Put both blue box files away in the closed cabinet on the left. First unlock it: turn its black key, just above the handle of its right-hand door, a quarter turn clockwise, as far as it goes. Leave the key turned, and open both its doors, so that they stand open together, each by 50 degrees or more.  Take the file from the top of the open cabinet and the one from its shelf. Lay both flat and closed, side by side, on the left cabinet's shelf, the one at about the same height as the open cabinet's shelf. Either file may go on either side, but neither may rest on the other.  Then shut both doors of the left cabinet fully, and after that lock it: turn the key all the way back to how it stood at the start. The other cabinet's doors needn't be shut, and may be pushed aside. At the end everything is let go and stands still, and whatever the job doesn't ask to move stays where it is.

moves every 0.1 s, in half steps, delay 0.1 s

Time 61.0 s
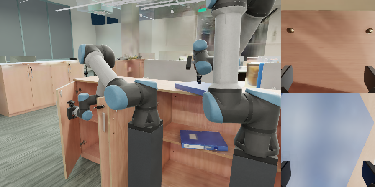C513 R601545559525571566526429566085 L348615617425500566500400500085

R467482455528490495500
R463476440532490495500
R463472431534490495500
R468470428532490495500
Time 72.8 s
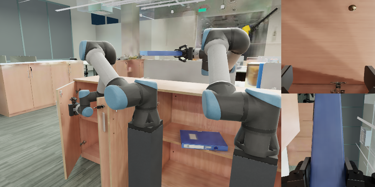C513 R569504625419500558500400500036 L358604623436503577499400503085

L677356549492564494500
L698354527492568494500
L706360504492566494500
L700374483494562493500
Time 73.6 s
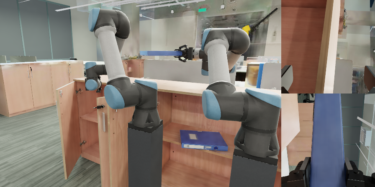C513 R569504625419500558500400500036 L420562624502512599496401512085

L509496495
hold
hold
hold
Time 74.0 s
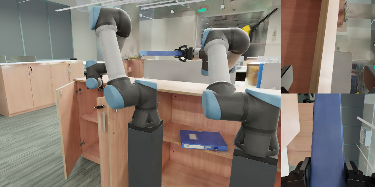C513 R569504625419500558500400500036 L422561623504512599496401512085

L522482506502506499500
L582438521504524499500
L666380531508548500500
L741330523512570499500
L672378509510550499500
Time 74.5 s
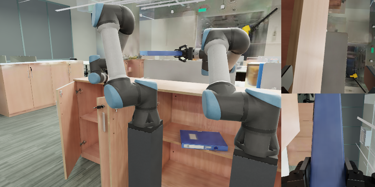C513 R569504625419500558500400500036 L447544627528508596498400509085

L686368484510556497500
L709356453510564499500
L681374457508556500500
L654394441508550500500
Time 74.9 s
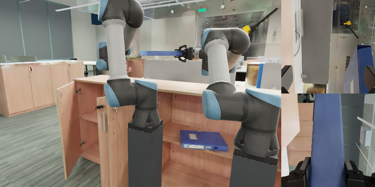C513 R569504625419500558500400500036 L483519621562502578500400503085

L632406435506544500500
L632406429506544500500
L557458466502520499500
L514488492
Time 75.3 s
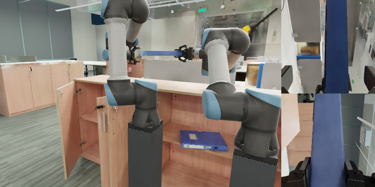C513 R569504625419500558500400500036 L502506611578500563500400500085

hold
hold
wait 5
L515498517
L542494547
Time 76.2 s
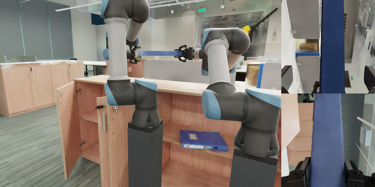C513 R569504625419500558500400500036 L502505612578500562500400500085

L556492559
L536496540
L512502513
L498504501
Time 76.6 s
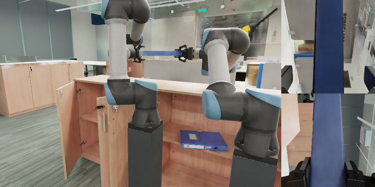C513 R569504625419500558500400500036 L509504619578500562500400500085

hold
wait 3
L500502500500500500460
L500502500500500500460
L500502500500500500460
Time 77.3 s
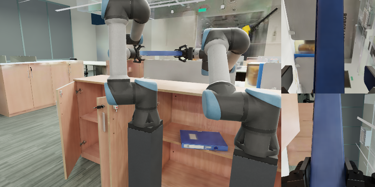C513 R569504625419500558500400500036 L509504619578500562500400500070

L500502500500500500460
L500502500500500500460
L500500500500500500460
L500500500500500500464
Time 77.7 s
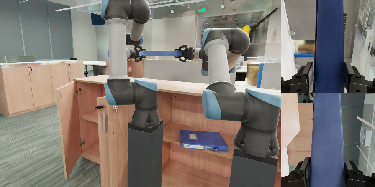C513 R569504625419500558500400500036 L509504619578500562500400500036

L500500500500500500464
L500500500500500500465
hold
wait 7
R500500500500500500540
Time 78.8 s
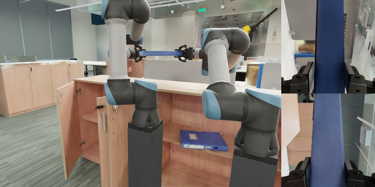C513 R569504625419500558500400500036 L509504619578500562500400500035

R500500500500500500540
R500500500500500500540
R500500500500500500540
R500500500500500500530
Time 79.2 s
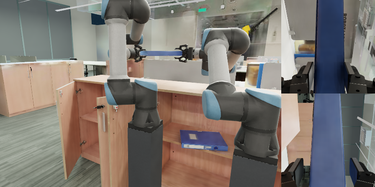C513 R569504625419500558500400500067 L509504619578500562500400500035

R500500500500500500518
R500500500500500500506
hold
hold
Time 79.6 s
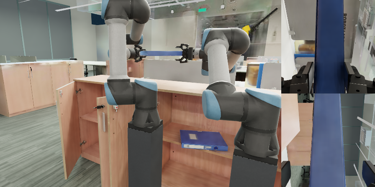C513 R569504625419500558500400500085 L509504619578500562500400500035

hold
L482506503501496502490
L432520510501484502490
L359542514499470504490
L285562509500454506490
L228580489499444511490
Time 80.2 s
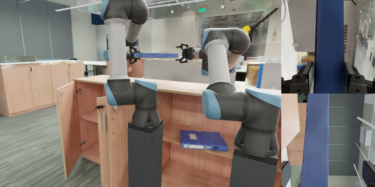C513 R569504625419500558500400500085 L488511621567502574502400501035

L190592458499434511490
L295562463500458508490
L289566435498454507490
L265578398496448509490
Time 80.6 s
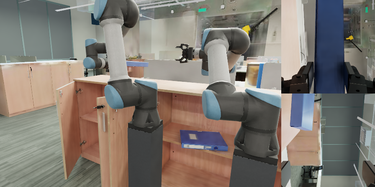C513 R569504625419500558500400500085 L445524615541505591507400503036

L295568409496454507490
L317566392498460507490
L320568371496458507490
L342558385495462505490
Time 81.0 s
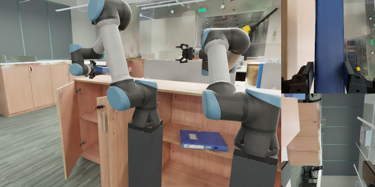C513 R569504625419500558500400500085 L404538592510509599510401508035

L383548397495468505490
L404542406497474503490
L405540402497474505490
L459516455499490502490
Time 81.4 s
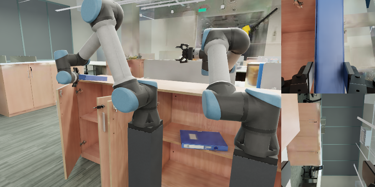C513 R569504625419500558500400500085 L384547574491512599510401513035

L489502491
hold
hold
hold
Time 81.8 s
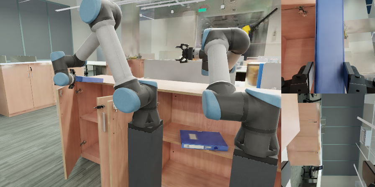C513 R569504625419500558500400500085 L383547573490512599510401513035

L512556515499504496490
L551682542492514488490
L600790556488522478490
L581712538491518484490
L567640517494512487490
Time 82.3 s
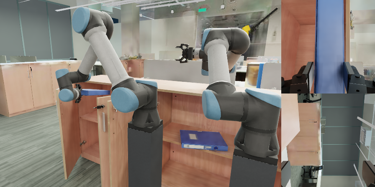C513 R569504625419500558500400500085 L396586580501518598502402518035

L528550505496504495490
L522540504
L500498500
hold
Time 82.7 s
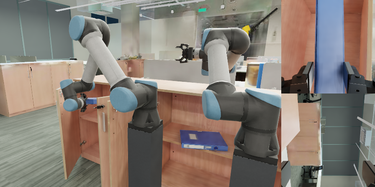C513 R569504625419500558500400500085 L399592581503519598500402519035

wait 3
L497506513
L485530552502502501490
L475568606505504503490
L470606657507504502490
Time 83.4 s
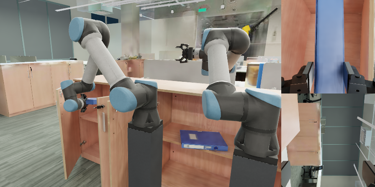C513 R569504625419500558500400500085 L397597589504518598502402518035

L484636693509504502490
L505658714513504501490
L534670717515504500490
L560674703516506498490
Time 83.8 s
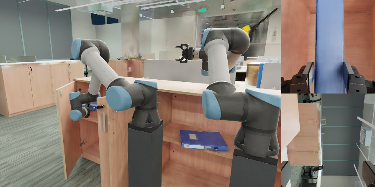C513 R569504625419500558500400500085 L397624627507511599503401510035

L577664676515506496490
L584646641513506494490
L575614600511504495490
L553574558507502496490
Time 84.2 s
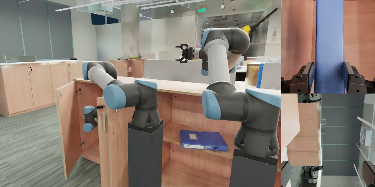C513 R569504625419500558500400500085 L411650655511502599501400502035

L525534524
L505512505
L500504500
hold
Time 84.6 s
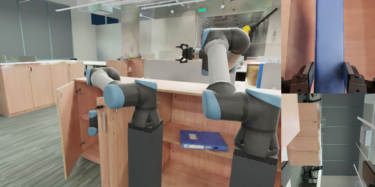C513 R569504625419500558500400500085 L414654658511500599500400500035

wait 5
L501512504
L504522505
L505530509
L506528509
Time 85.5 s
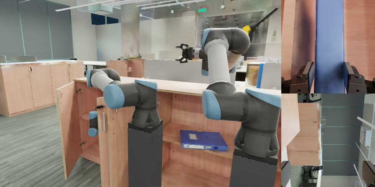C513 R569504625419500558500400500085 L414657658511500599500400500035

L504524507
L505522503
L502518501
L502518501
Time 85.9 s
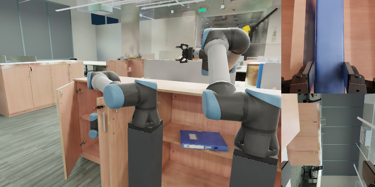C513 R569504625419500558500400500085 L415661659511500599500400500035

L501514502
L501512502
L500506500
L502504499
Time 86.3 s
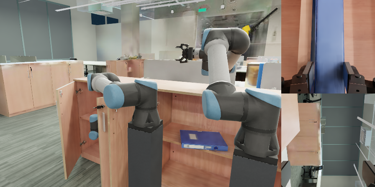C513 R569504625419500558500400500085 L415663660511500599500400500035

L502502499500500500540
L502502499500500500540
L502502499500500500540
L502502499498500501540
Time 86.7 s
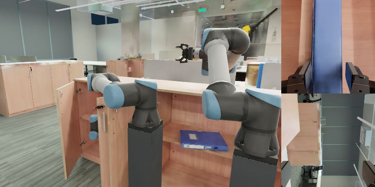C513 R569504625419500558500400500085 L415663660511500599500400500054

L499502488498500501531
L498500478500500500518
L496496472500500500506
L495492474
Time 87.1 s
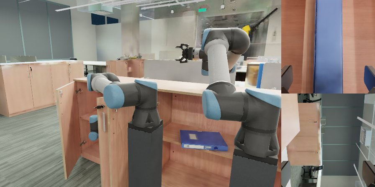C513 R569504625419500558500400500085 L415665656511500599500400500085

L493482483
L492472492
L492462502
L493460504
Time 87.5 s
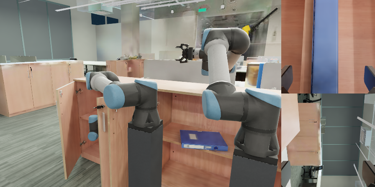C513 R569504625419500558500400500085 L414662654511501599500400501085

L493460506
L493460504
L493460504
L493460504
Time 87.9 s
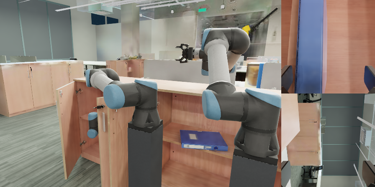C513 R569504625419500558500400500085 L414656654511501599500400501085

L493468504
L495476504
L496484501
L496488501
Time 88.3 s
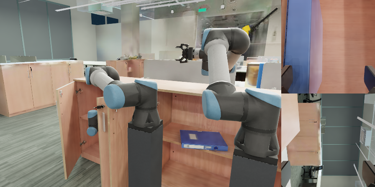C513 R569504625419500558500400500085 L413653654511501599500400501085

L496490501
L497492503
L499492502
L499492502
L498494501
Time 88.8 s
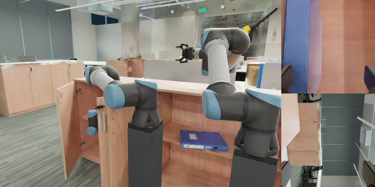C513 R569504625419500558500400500085 L413652655511501599500400501085

L498496501
hold
hold
L501498512
L502500524
